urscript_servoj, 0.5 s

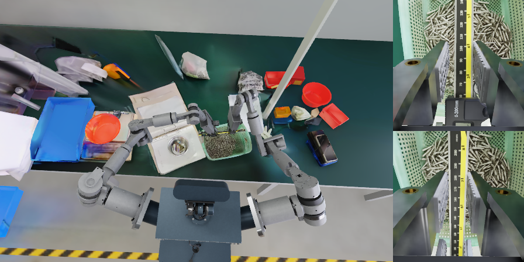R joints -41 96 91 -91 17 132 110, 466 -165 173, 1 0 -100, -98 -17 -1, 15. L joints 10 98 -37 -69 -67 77 -1, 455 -84 167, 7 -42 -91, -98 -18 0, 20. Camera -131 14 1319, 45 1 -89, 5 -100 1
servoj([-0.7200, 1.6787, 1.5922, -1.5802, 0.3031, 2.3012, 1.9169]) # right
rq_move(206) # right
servoj([0.1715, 1.7115, -0.6397, -1.1991, -1.1674, 1.3369, -0.0219]) # left
rq_move(190) # left

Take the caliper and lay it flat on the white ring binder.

servoj([-0.7220, 1.6867, 1.5882, -1.5898, 0.3027, 2.3028, 1.9232]) # right
rq_move(255) # right
servoj([0.1534, 1.7043, -0.6072, -1.1896, -1.2023, 1.3147, -0.0171]) # left
rq_move(255) # left
